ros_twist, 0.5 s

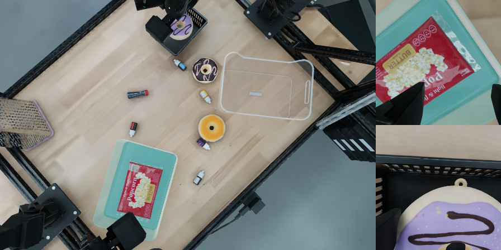R 165 -198 74, 18 0 -98, 14 -99 3, 69. L -171 294 173, -7 -5 -100, 11 99 -6, 41. Camera -127 25 699, 6 -6 -100, -68 -73 1

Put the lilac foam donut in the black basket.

right_twist: {linear: {x: 0.000, y: 0.000, z: -0.048}, angular: {x: 0.00, y: 0.00, z: 0.00}}
right_gripper: {position: 0.029}
left_twist: {linear: {x: 0.000, y: 0.000, z: 0.000}, angular: {x: 0.00, y: 0.00, z: 0.00}}
left_gripper: {position: 0.042}
